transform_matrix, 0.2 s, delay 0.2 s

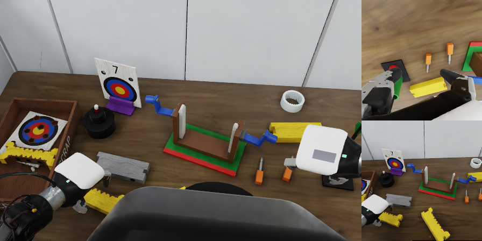R 357 -247 176, 22 -8 -97, 36 93 0, 61, tips -5 99 187, -5 179 181, -14 122 115, -33 124 111, -52 128 109. L 350 246 39, 6 -12 -99, 85 -51 11, 60, tips 10 101 184, 8 180 179, 17 123 114, 36 124 110, 55 128 108. Camera -3 21 815, 61 2 -79, 4 -100 0
right matrix: -0.907 0.359 0.219 0.357 0.350 0.933 -0.081 -0.247 -0.233 0.003 -0.972 0.176; gripper: 0.061; thumb: -0.005 0.099 0.187; index: -0.005 0.179 0.181; middle: -0.014 0.122 0.115; ring: -0.033 0.124 0.111; little: -0.052 0.128 0.109
left matrix: 0.523 0.850 0.062 0.350 0.850 -0.514 -0.116 0.246 -0.066 0.114 -0.991 0.039; gripper: 0.060; thumb: 0.010 0.101 0.184; index: 0.008 0.180 0.179; middle: 0.017 0.123 0.114; ring: 0.036 0.124 0.110; little: 0.055 0.128 0.108

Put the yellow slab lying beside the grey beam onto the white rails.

right matrix: -0.907 0.359 0.219 0.357 0.350 0.933 -0.081 -0.247 -0.233 0.002 -0.972 0.176; gripper: 0.068
left matrix: 0.523 0.850 0.062 0.349 0.849 -0.514 -0.118 0.246 -0.069 0.115 -0.991 0.025; gripper: 0.067; thumb: 0.010 0.102 0.184; index: 0.008 0.179 0.179
